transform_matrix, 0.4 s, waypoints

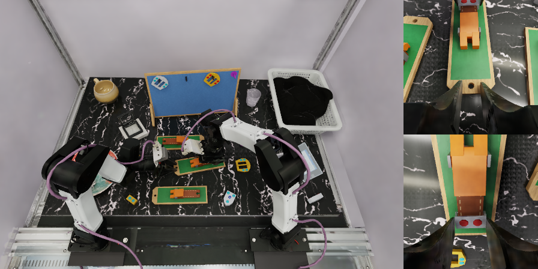R 307 -90 27, -6 25 -97, 98 21 0, 37. L 272 70 25, 18 -94 -29, -98 -18 -1, 22. Camera -124 -21 889, 54 -2 -84, 0 -100 2
right matrix: -0.198 0.979 -0.056 0.307 0.946 0.206 0.250 -0.090 0.256 -0.003 -0.967 0.027; gripper: 0.037
left matrix: 0.041 -0.983 0.179 0.272 -0.285 -0.183 -0.941 0.070 0.958 -0.013 -0.288 0.025; gripper: 0.022

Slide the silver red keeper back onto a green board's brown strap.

right matrix: -0.189 0.981 -0.051 0.305 0.949 0.196 0.246 -0.079 0.251 -0.002 -0.968 0.028; gripper: 0.026
left matrix: 0.089 -0.978 0.188 0.269 -0.317 -0.207 -0.926 0.073 0.944 0.023 -0.328 0.013
